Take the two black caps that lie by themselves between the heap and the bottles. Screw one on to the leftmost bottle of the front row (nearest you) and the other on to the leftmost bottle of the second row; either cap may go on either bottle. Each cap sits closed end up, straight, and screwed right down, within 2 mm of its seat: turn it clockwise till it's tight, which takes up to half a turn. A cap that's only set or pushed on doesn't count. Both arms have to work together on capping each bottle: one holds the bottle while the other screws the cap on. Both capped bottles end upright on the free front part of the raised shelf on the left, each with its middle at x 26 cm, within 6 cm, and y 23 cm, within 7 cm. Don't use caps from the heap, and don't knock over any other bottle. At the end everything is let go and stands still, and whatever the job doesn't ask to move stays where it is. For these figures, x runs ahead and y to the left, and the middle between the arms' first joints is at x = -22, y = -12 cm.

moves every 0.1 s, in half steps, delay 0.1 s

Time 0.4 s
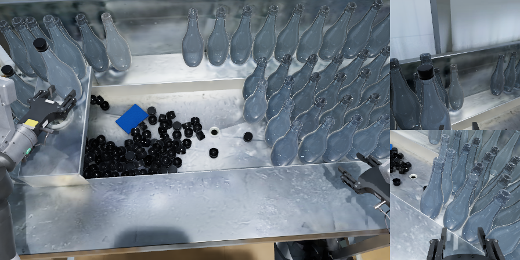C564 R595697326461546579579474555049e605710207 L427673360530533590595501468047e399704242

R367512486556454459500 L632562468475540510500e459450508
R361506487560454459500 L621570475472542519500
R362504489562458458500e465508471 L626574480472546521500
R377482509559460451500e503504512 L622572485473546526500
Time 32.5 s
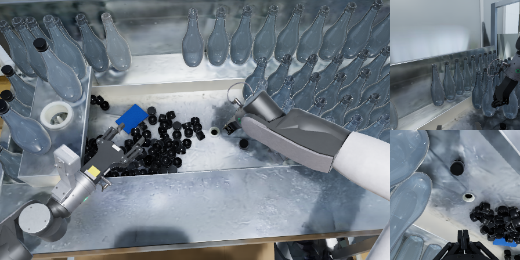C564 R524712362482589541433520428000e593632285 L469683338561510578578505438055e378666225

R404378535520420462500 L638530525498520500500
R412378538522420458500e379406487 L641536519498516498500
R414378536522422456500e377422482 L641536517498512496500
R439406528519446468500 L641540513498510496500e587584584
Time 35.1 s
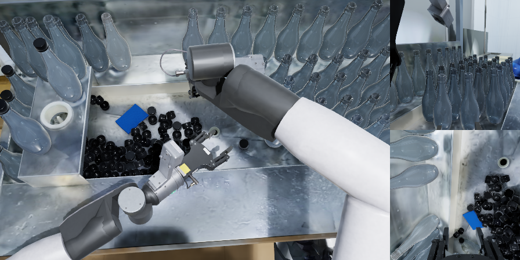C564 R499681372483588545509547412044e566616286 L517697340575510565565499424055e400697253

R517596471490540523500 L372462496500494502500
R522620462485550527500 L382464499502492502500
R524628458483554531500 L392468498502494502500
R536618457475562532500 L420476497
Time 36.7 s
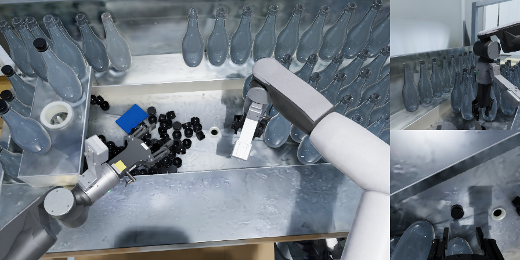C564 R539727357498600501408498539044e583640293 L483686339572511569569500428055e382679233

R506504499e490490501
Re492488499
R502496502
hold
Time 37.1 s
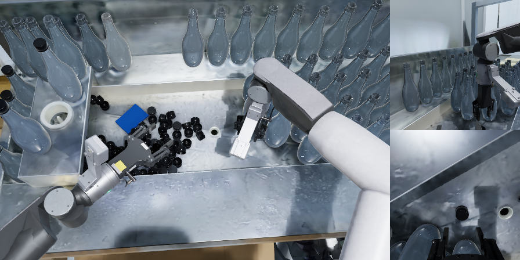C564 R540728357500600500410500544044e582639293 L483686339572510569569500428055e382679233

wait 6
R502518500
R500536502
R500560498
R500572498
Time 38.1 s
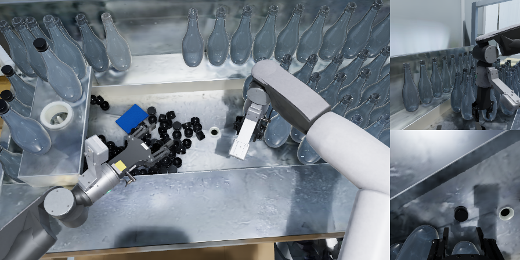C564 R540730358500600501410500543044e582640294 L483686339572510569569500428055e382679233

R502560496
R500542496
R500530498
R500528498
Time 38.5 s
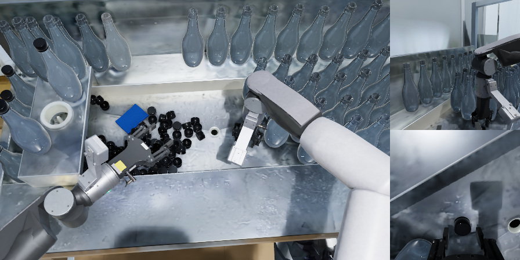C564 R540741358500600500410500543044e580645295 L483686339572510569569500428055e382679233

R500518498
R500508498
hold
hold
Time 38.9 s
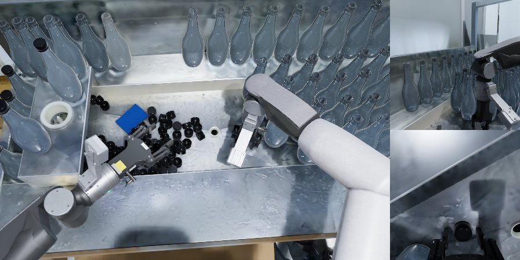C564 R540744358500600500410500543044e580647296 L483686339572510569569500428055e382679233

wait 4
R500500500500500500460
R500500500500500500460
R500500500500500500471
R500500500500500500473
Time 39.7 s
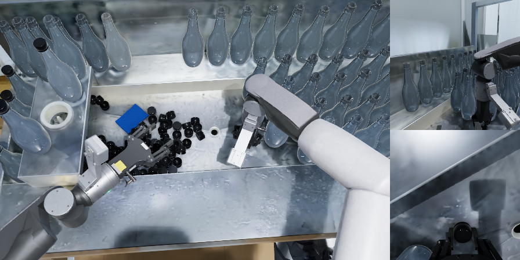C564 R540744358500600500410500544028e580647296 L483686339572510569569500428055e382679233

R500500500500500500473
R500500500500500500473
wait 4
R500478500
R500454500
R495430508508488505490
R491420511515474507490
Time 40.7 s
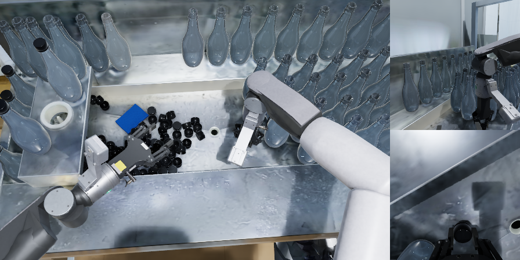C564 R540739357500600500409500542028e581644295 L483686339572510569569500428055e382679233

R484430517525452508490
R478446520535436511490
R474452516539426512490 L522508502
R474452516543422508490 L546514506
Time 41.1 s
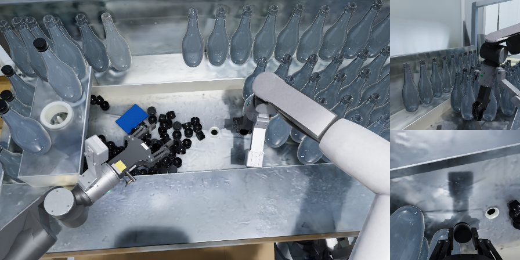C564 R537727362491598520401490503028e590638290 L484686339572510569569500428055e383681234

R462440517542418500490 L585526512500504500500
R450432515543414494490e538520479 L613532519500506498500
R426410515538410477490e494492501 L635538521498506496500
R408398514536406463490 L643540521498506498500
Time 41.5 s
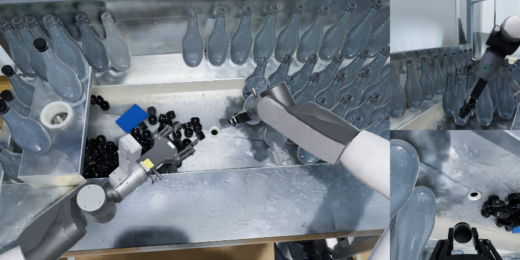C564 R530716367476589538416501445028e597638285 L502692342573510568568500427055e392692245

R388378514533404453490 L647542520498508500500
R388368518531406445490e375384506 L647540522500506500500e616562565
R398372521529412444490e362386493 L639540521500506498500e618552551
R408380521527418446490e367406484 L631542518498506498500
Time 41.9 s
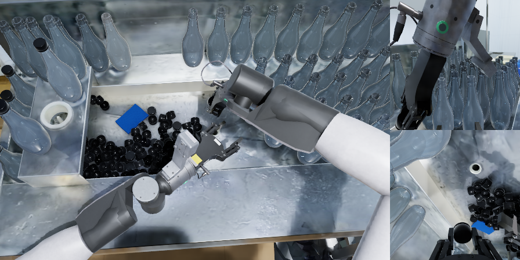C564 R511696369477588540470533410028e583626287 L530700347576510565565500424055e413704260

R436410518522444462490 L597534515
R459442512514466475490 L569520511
R481472506507484489490 L531510507
R494488503 L510506503
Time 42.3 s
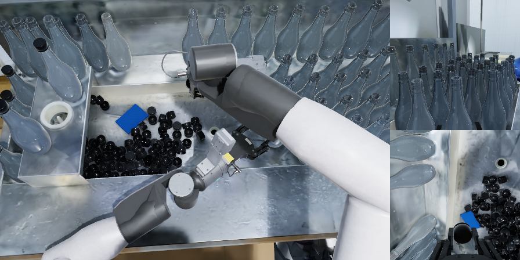C564 R499681372482588544514546412028e565614285 L548705349577510563563499422055e428708266

R502496502 L500502504
R502496502
hold
hold
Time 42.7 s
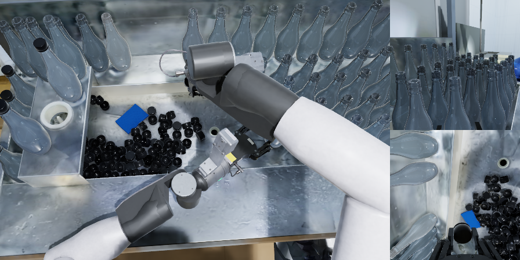C564 R499680372483588544515547413028e564614285 L549706349577510563563499423055e430708267

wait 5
L517504516498502498500
L535506531
L558508550496500500500
L575510561
L564506548
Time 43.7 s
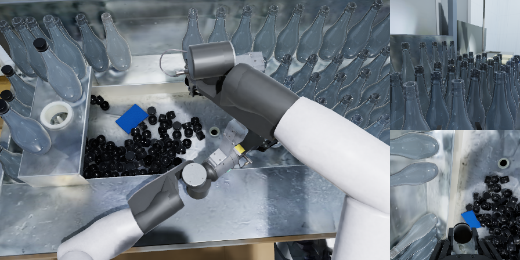C564 R499680372483588544515547413028e564614285 L557707357577511563563498422055e438707271

L545506534
L530504523
L523502516
L513502509
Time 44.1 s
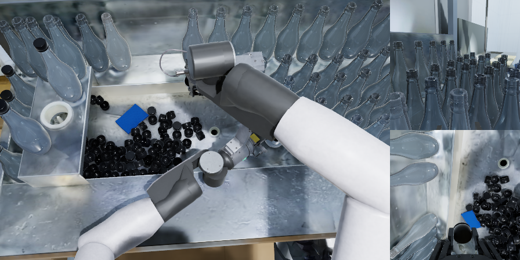C564 R499680372483588544515547413028e564614285 L566708364577511563563498422055e449704275

L504502502
hold
hold
hold
L500500498498500498460
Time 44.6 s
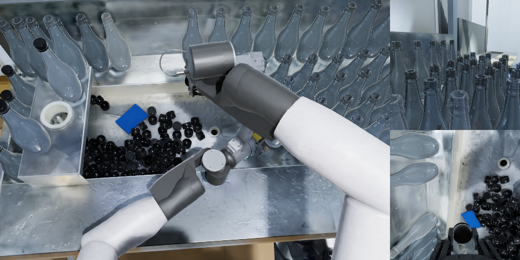C564 R499680372483588544515547413028e564614285 L567708365577511563563498422055e451703276

L500500500498500498460
L500500500498500500460
L500500500500500500464
L500500500500500500464
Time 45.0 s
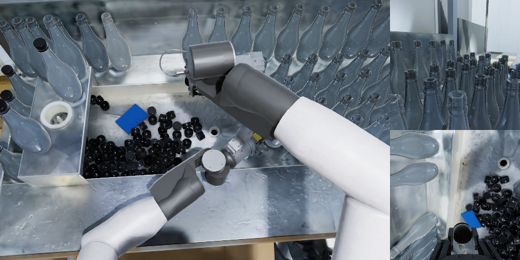C564 R499680372483588544515547413028e564614285 L567708365577511562563497422037e451704276

L500500500500500500464
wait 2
L498482500
L496462500
L486436495
L481412490506502497490
